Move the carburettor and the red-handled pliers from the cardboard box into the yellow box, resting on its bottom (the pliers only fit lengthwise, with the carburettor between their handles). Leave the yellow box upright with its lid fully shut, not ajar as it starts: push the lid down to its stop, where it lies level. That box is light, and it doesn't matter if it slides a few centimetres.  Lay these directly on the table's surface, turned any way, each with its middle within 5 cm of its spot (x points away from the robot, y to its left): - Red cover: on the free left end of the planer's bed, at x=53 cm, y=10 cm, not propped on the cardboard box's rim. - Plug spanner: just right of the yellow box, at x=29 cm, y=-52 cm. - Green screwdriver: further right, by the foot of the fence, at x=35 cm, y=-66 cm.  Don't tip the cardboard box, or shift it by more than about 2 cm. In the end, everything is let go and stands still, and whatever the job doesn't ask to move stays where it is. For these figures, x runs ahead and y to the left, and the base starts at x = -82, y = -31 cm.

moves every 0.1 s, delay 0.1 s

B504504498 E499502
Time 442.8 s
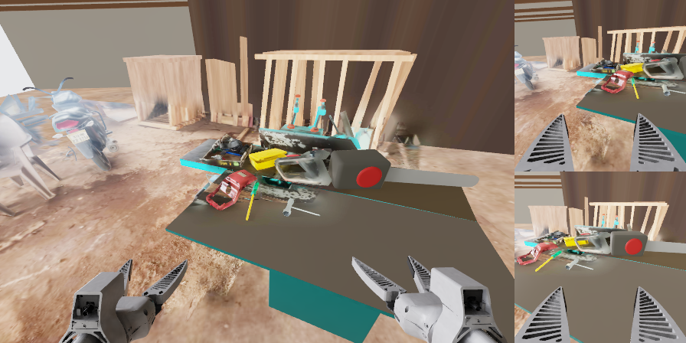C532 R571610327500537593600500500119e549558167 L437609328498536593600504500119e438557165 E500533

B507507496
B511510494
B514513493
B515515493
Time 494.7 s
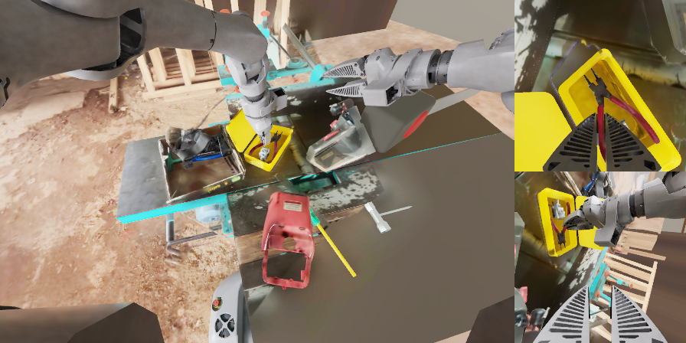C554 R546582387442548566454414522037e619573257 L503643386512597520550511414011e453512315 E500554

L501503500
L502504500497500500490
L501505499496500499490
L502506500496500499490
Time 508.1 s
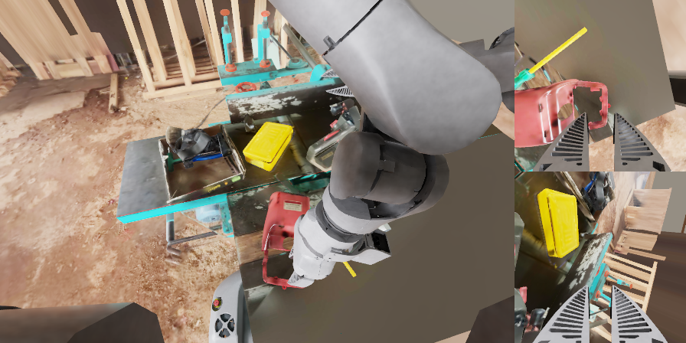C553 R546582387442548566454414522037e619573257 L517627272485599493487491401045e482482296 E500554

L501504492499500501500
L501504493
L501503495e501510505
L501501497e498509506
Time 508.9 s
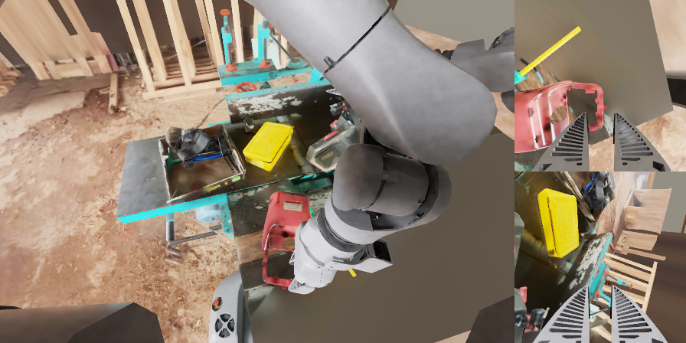C553 R546582387442548566454414522037e619573257 L517629269484598493486490401045e483487298 E500554

hold
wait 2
L498515498
L496530497
L499526497
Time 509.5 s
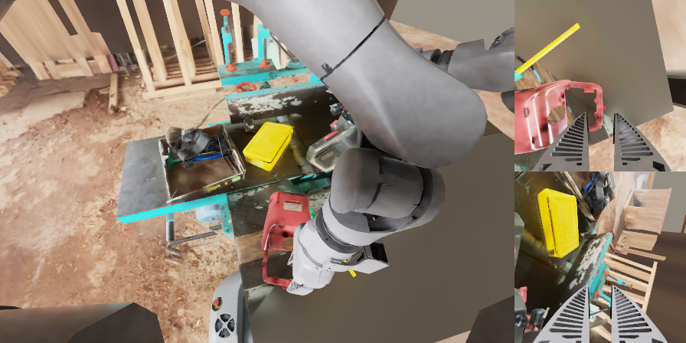C553 R546582387442548566454414522037e619573257 L516632269483598492487490401045e483489299 E500554

L500525496e499532514
L499531498e497540517
L496528495
L497521495
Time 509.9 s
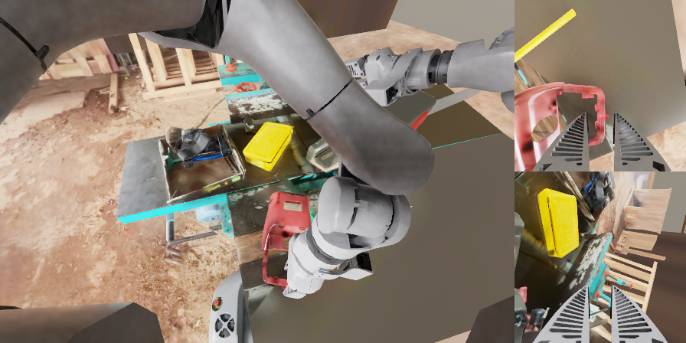C553 R546582387442548566454414522037e619573257 L515643268484598492487490401045e483500304 E500554

L500511499499500500460
L503505500499500500460e498510504
L502501501500500500475e497507503
L501501500500500500492
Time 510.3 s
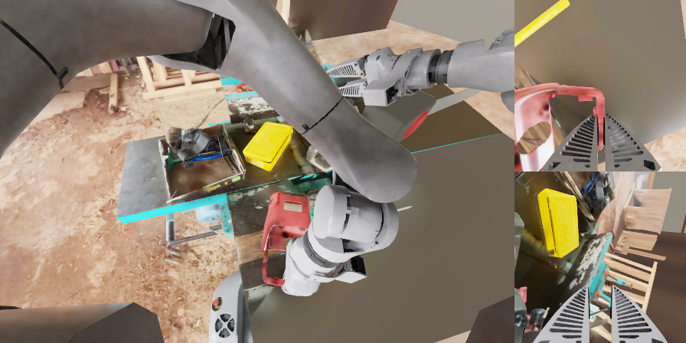C553 R546582387442548566454414522037e619573257 L514647267483598491487489401009e483505305 E500554

L501501500500500499492
L501501500500500499492
L501491500
L501481500
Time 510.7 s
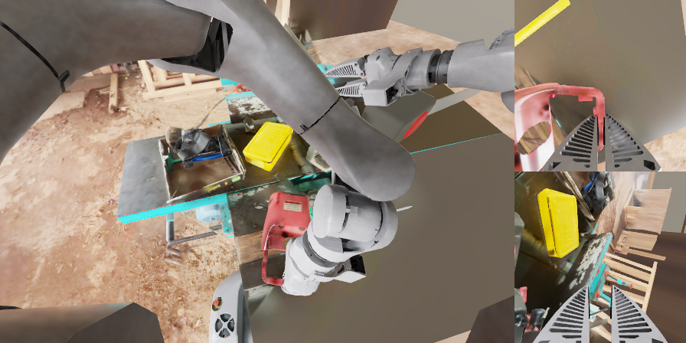C553 R546582387442548566454414522037e619573257 L514647267484598491487489401009e482505306 E500554

L500467501
L498457502
L498472504e492483499
L497491505e496497501
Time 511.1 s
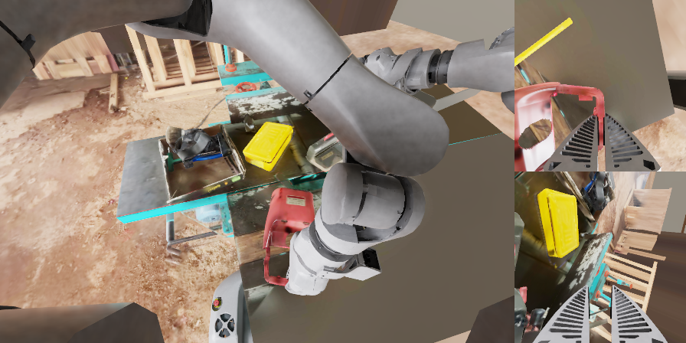C554 R546582387442548566454414522037e619573257 L515634267485598491487489401008e480497305 E500554

L498500500
L499499499
hold
R502499496495503500500 L488497500500498501493
R505499493491506500500 L476495501500495501493
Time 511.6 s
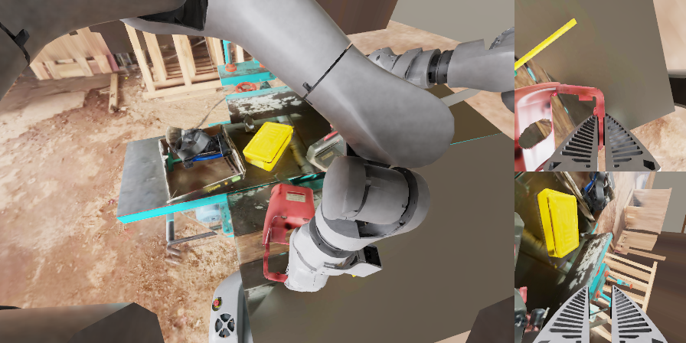C553 R546582386442549566454414524037e619573258 L514633267484598491487489401008e478496305 E500554

R507496492489509501500 L469494503501492500493
R508495491487510501500 L466494504501491499493
R506495493491507501500 L475495504500494499493
R506494494491507501500 L475495505500494499493
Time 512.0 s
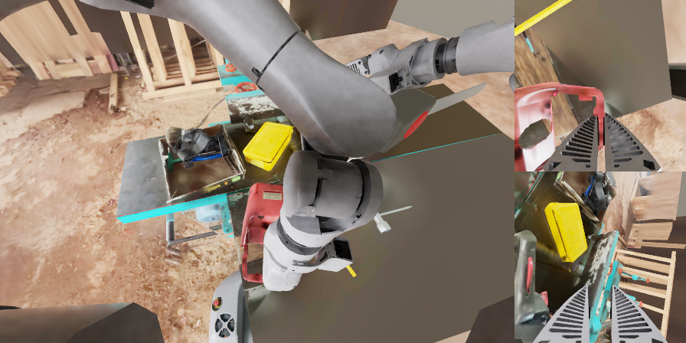C554 R549582383449559563459419542037e620570259 L502631267484598490496489401008e468492307 E500554

R507497491488509501500e513476506 L470496505500493500493
R506495494491508500500e514473505 L475497506501494499493
R509496494491508499500 L475497507501495499493
R508498490488509500500 L470498508501494499493
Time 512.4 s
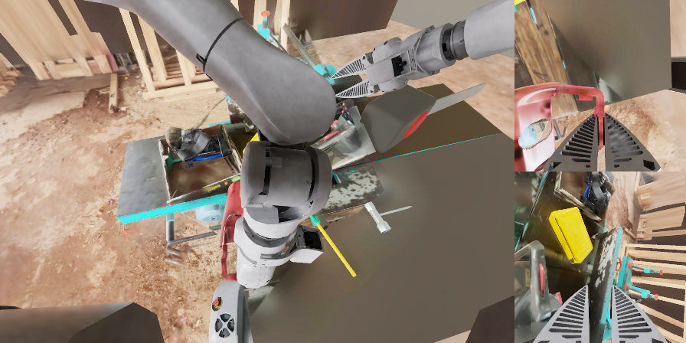C554 R552582379455567559465426558037e624563261 L491629268485598488503488401008e456489309 E500554

R506494494491507501500 L475498507501495499493
R506492495491507501500e507477511 L475498507501495499493
R507495491488509501500e507473513 L470499508501495499493e463494495
R511491496492509500500 L475499507501496499493
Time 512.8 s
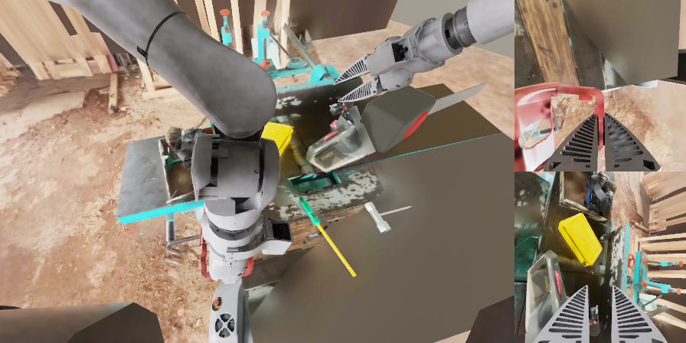C554 R554583375460577551472437573037e625557266 L479628270486598488510489401008e442488308 E500554

R508489496492508500500 L474499507500497500493
R507495491488508501500 L467500508500497500493
R504489496492507502500e502479514 L472499506500497500493
R508487498492509501500 L473498506500496499493
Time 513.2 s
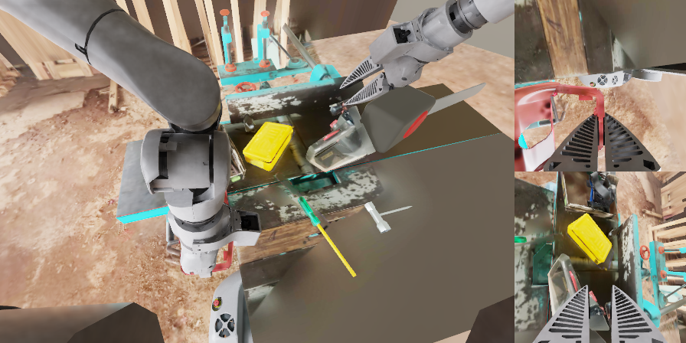C554 R556583371465584542480450584037e625550272 L467628272486598487514489402008e428487305 E500554

R510491494489510500500 L468499507501496499493
R510483499493508500500 L473499505500497500493
R511477502495509501500 L474499506500497500493
R510485496491510501500 L468500508500496500493
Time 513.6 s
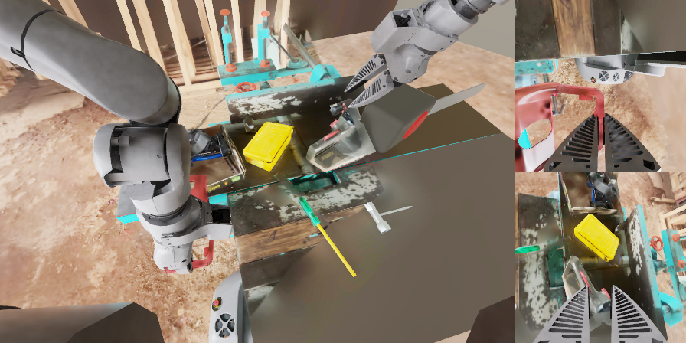C554 R559584367469590532490464593037e627539276 L456628274487598487518489402008e412489299 E500554

R509482500494508501500 L473500506500497500493
R509476503494509501500 L473500508501497500493e469500472
R509484497490510501500 L469500510501496499493e466502465
R506478501494508501500 L475498512501497499493
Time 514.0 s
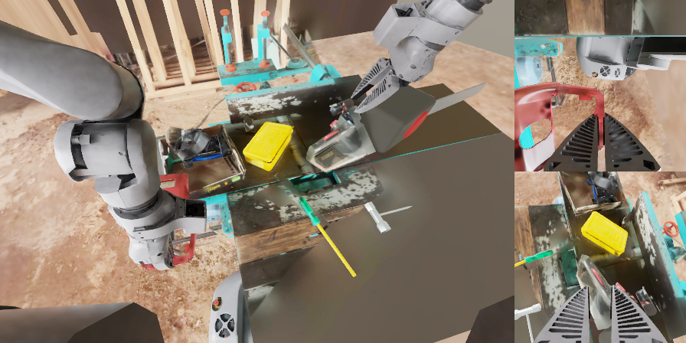C554 R562585363472594519502480598037e627529279 L444629276487598486522489403008e399492289 E500554

R506474504495508501500 L476498514501497500493
R506487496491509501500 L471500516500497500493
R505484500494508500500 L476500514500497500493
R505486499493508500500 L479497520502497499493e490490475
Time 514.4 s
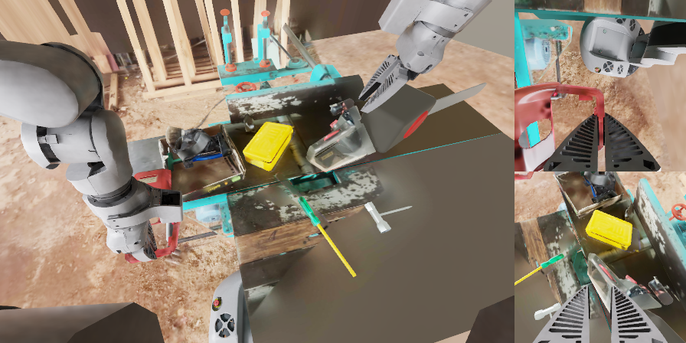C554 R565581360473596510513493599037e625517282 L433629280488598485526488404008e389494276 E500554

R505492493489509500500 L475498525e495485477
R505490497492507500500 L484496529503498499493
R504490498493508500500 L485496533503499499493
R504496492490510500500 L480500532502499500493
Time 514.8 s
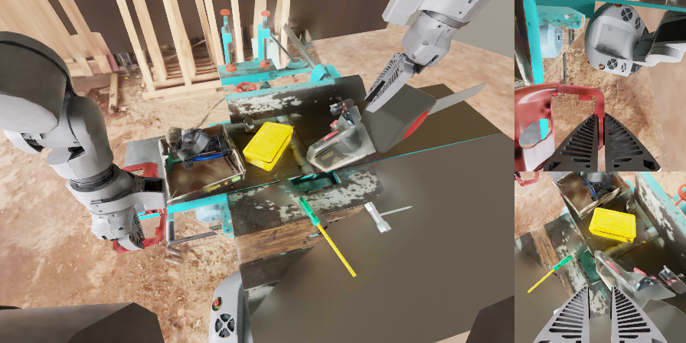C554 R567580357473596499524507597037e622507284 L424629286488598484529488405008e387489269 E500554

R503497493492508500500 L484498530e510482501
R502498494492508499500 L485499529e510486505
R501503489489510499500 L484500532500500499493
R501503491492509499500 L486501528
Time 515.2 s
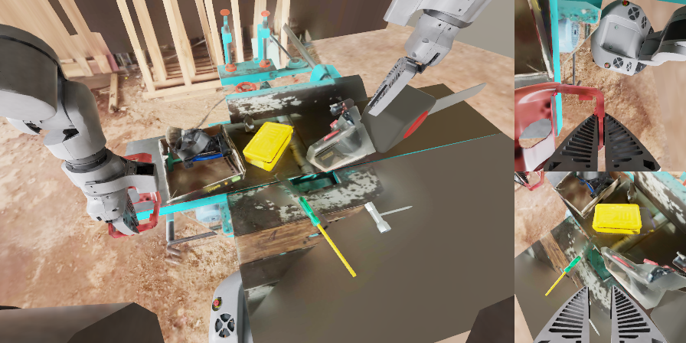C554 R568581353472595489536521591037e619501287 L417629297489598485530489405008e390484270 E500554

R495509490494509498500 L487502528
R490519484492512497500 L487502530e502507509
R490519483493510497500e492492506 L489501528e498510506
R488522484495508496500e493491504 L491503521
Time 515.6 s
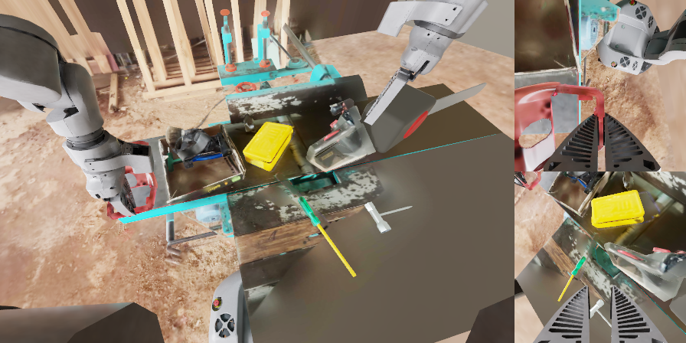C554 R566586348472595483549529582037e616499290 L411629308488598485530489405008e393483274 E500554

R485521488498507495500 L491503523
R482525483498508495500 L489502527
R489521485498506496500 L492502518500500500493e497511504
R490522484497506496500e495501506 L492503518e495513504
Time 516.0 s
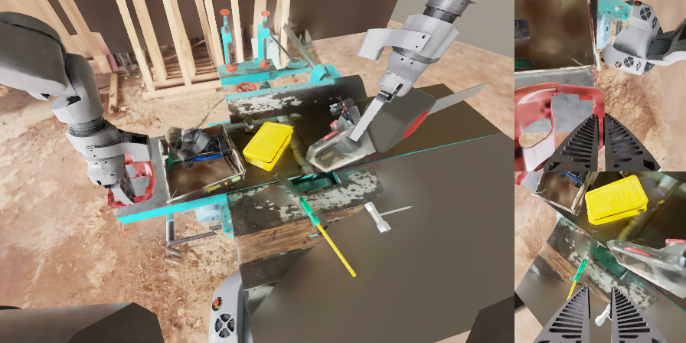C554 R560594343476596484559528575037e614499292 L407629317489598485530489405008e393485277 E500554

R485525484497507496500e493500508 L490506517
R484528483497508494500 L488506522
R489519487498505496500 L493504516
R490520486498505496500 L495508511
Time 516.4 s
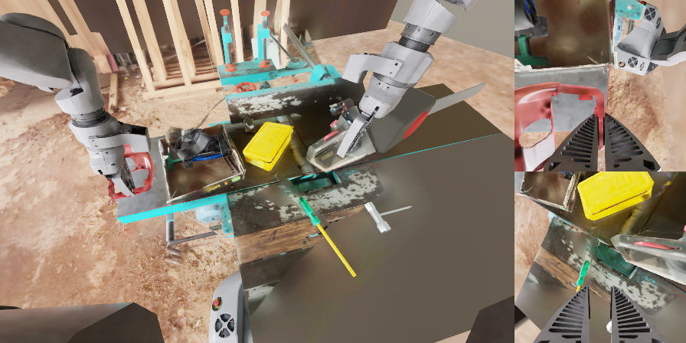C554 R554604338479596483568527568037e612500295 L403631325489598485532489406008e393489280 E500554

R485524484498507496500e489487506 L496513509e498514506
R483530483497508495500e484483509 L496516510e498517507
R487515496500504496500 L496514502
R487516493500504496500 L498513500
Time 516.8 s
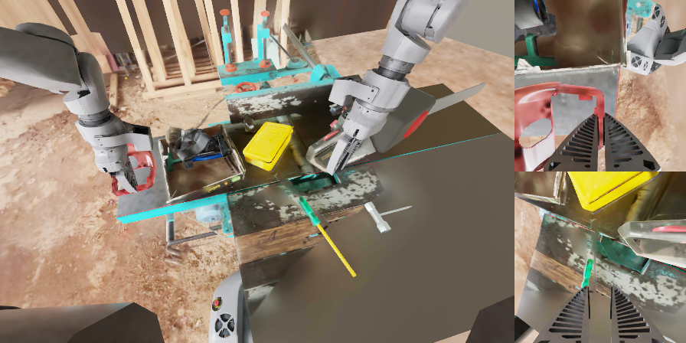C554 R548613331482597481576525559037e608498298 L402635329489598485531489406008e394493283 E500554

R484523487499507496500 L499513502
R481528485498508495500 L500516502
R488520489499505496500 L500511501
R488521488499505496500 L501513499
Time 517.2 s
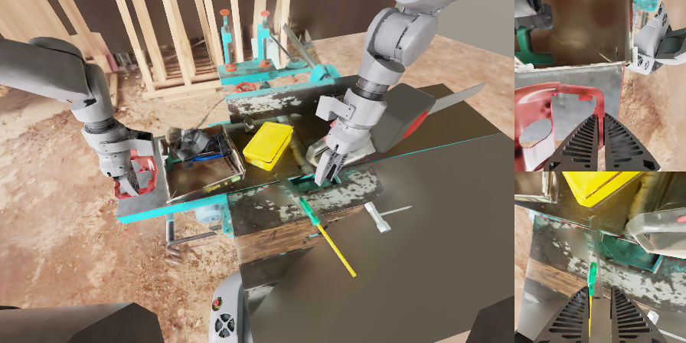C554 R542621327486597482583522551037e603496301 L401640329489598485531489406008e394496286 E500554

R484525485498507496500 L501516501
R487521487498505497500 L502514500
R492515491499503498500 L502511499
R494512493499503498500 L502510498
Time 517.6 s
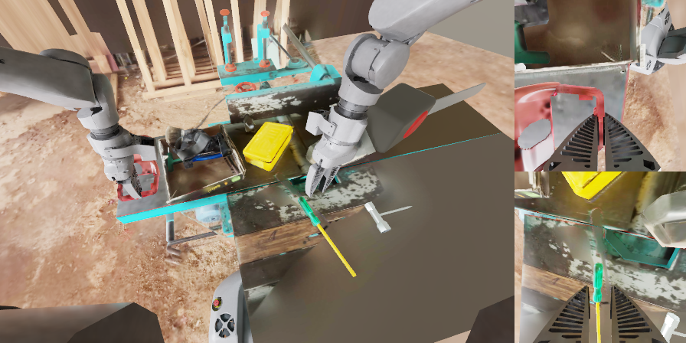C554 R537629323488598481587519545037e599497304 L401645329488598485531490406008e394499287 E500554

R497508494 L502507498500500500528
R499504496 L503503499500500500528
R500501498 L502501499500500500523
R500501498
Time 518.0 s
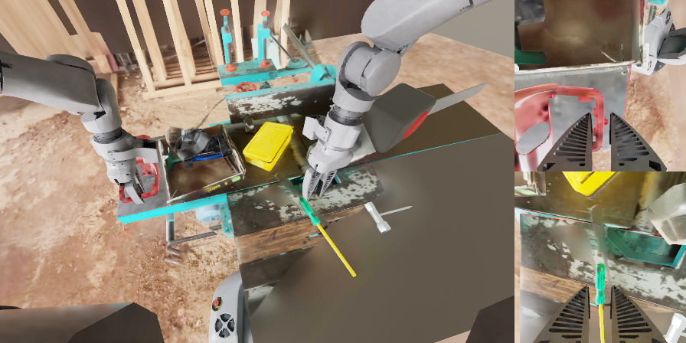C554 R536631322489598481589518543037e597497306 L401647329488598485531490406033e395500288 E500554

hold
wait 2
L500491499
L500482500
L499471501
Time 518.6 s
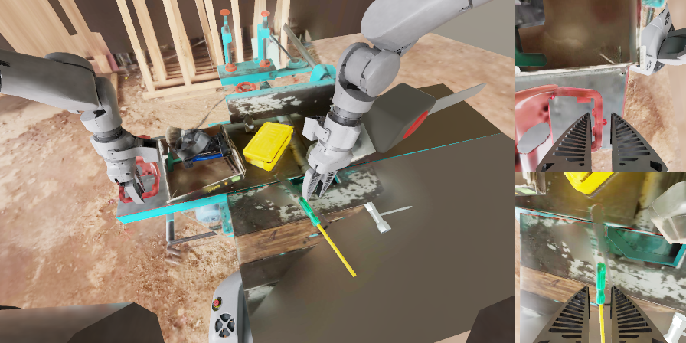C554 R536631321489598481589518543037e597497306 L402645329489598485531489406035e394499287 E500554

L498467502e493486484
L498472503e493489485
L499478503
L498480503
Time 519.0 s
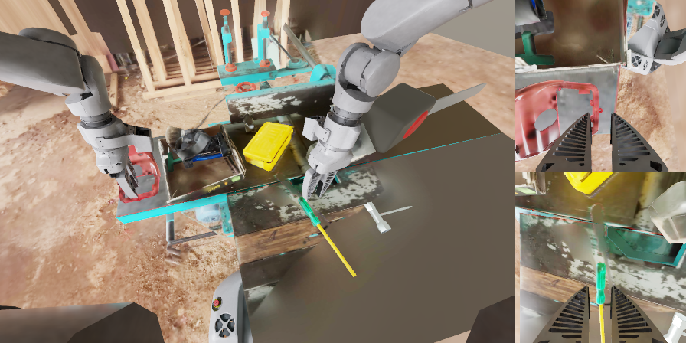C554 R536631321489598481589518543037e597497306 L402635329489598485531489406035e393494283 E500554

L497483501
L498486501
L498489501
L498491501
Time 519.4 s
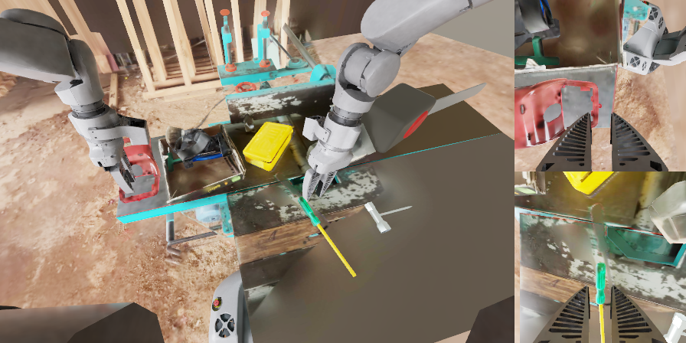C554 R536631321489598481589518543037e597497306 L402629329489598485531489406035e392491280 E500554

L498493500
L497493500
L497493500
L498493501
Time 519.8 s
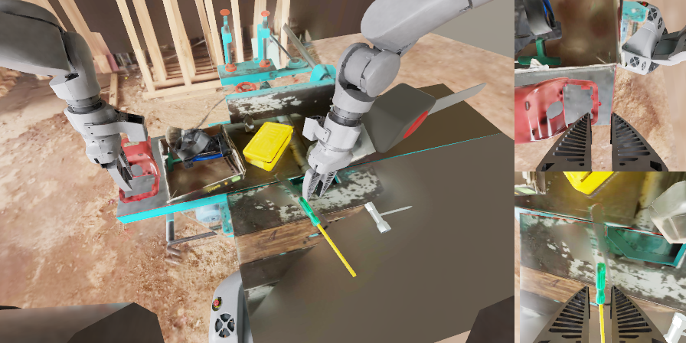C554 R536631321489598481589518543037e597497306 L402626329489598485531490406035e392490279 E500554

L498495500
L498498500
L498499500
L498500500
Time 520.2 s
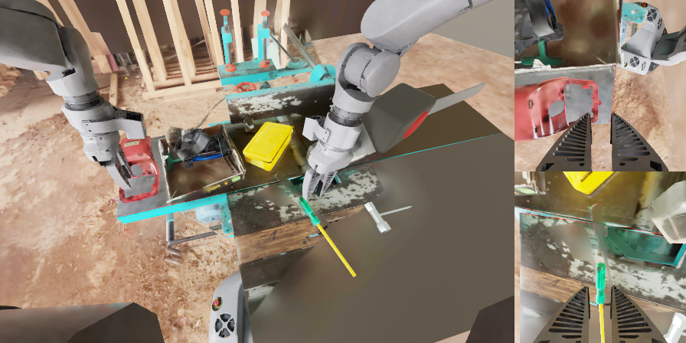C554 R536631321489598481589518543037e597497306 L402624329489598486531490406035e392489279 E500554

L498500500
L498500499
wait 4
R499514497
R498528494500499500500
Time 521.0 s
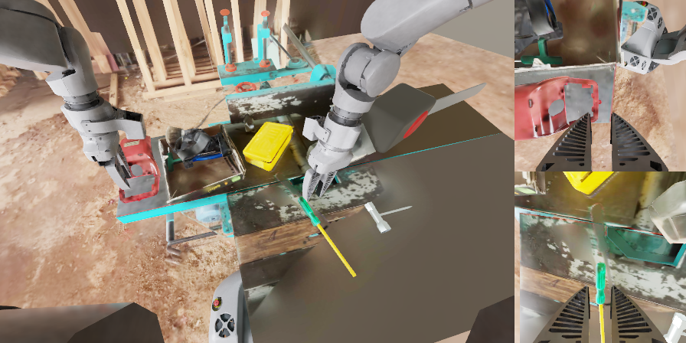C554 R536632321489598481589518542037e597498306 L402624329489598486531490406035e392489279 E500554

R498533492
R497531492
R498523494
R499517496
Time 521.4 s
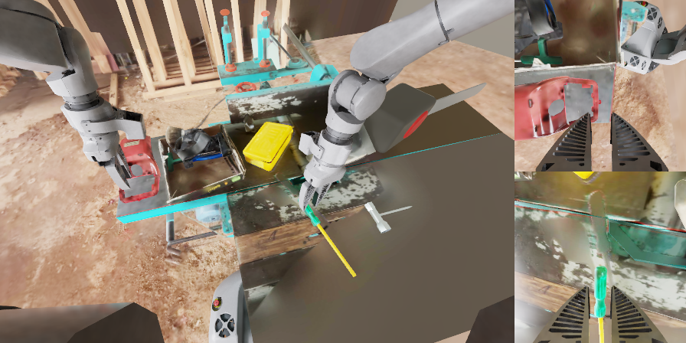C554 R535643319490598480588518543037e596504308 L402624329489598486531490406035e392489279 E500554

R499509499500499500463
R500503501500499500463
R500500502501500500481e503504499
R500499502501500500482e503504499
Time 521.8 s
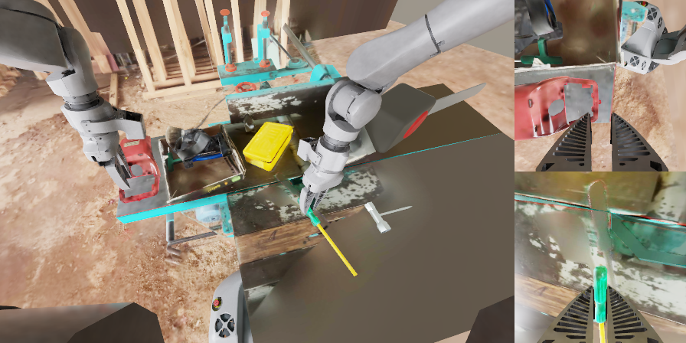C554 R534647318490597480588518543019e596507309 L402624329489598486531490406035e392489279 E500554

R500499501500500500482
R502492502
R504486503
R506477505
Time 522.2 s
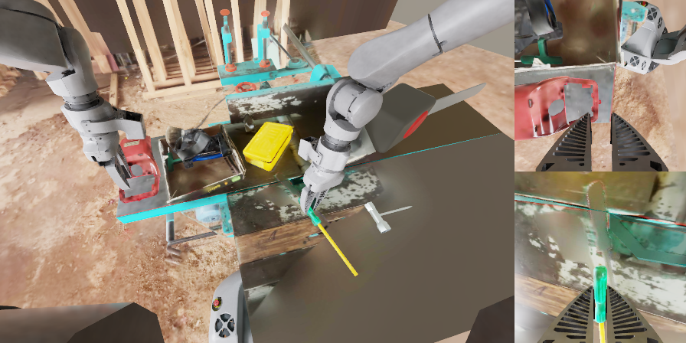C554 R535645318490598480588518543019e597506308 L402624329489598486531490406035e392489279 E500554

R508471505
R510464506
R511459507
R507473505
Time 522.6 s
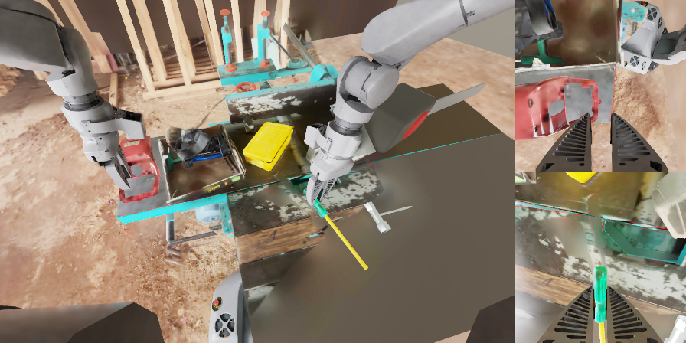C554 R538634320490598480588518543019e599501306 L402624329489598486531490406035e392489279 E500554

R503489503e506498495
R501497500e504503498
R499498499
R499498499
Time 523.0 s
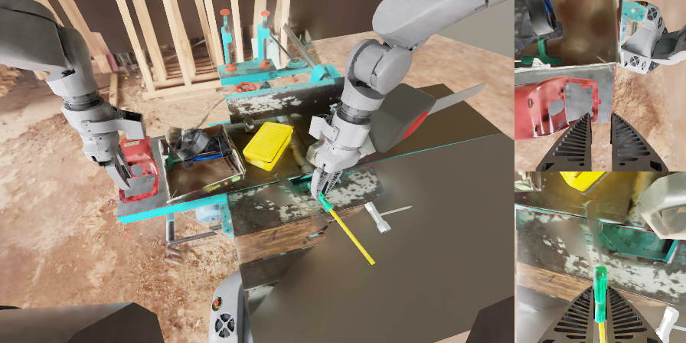C554 R540630321490598481589517543019e601498303 L402624329489598486531490406035e392489279 E500554

R499498499
hold
hold
hold
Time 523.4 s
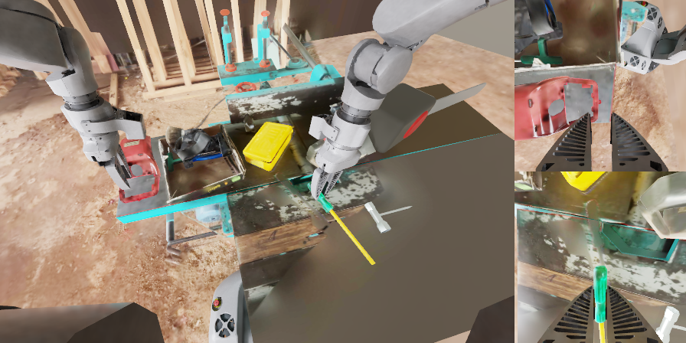C554 R540630321490598480588518543019e601498304 L402624329489598486531490406035e392489279 E500554

hold
R501487512502495498490
R503475524503491496490
R505464539505487494490
R507460545505485493490
R506468542506486493490
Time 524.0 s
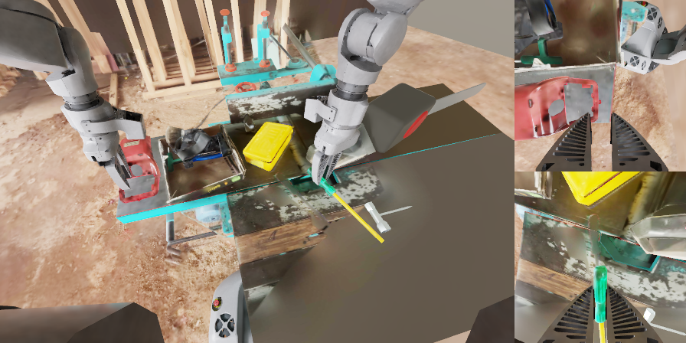C554 R540619330497599483582511556018e595494306 L402624329489598486531490406035e392489279 E500554

R507478537506488494490
R506483533505489495490
R504491519502494497490
R504496520503493498490e487494503
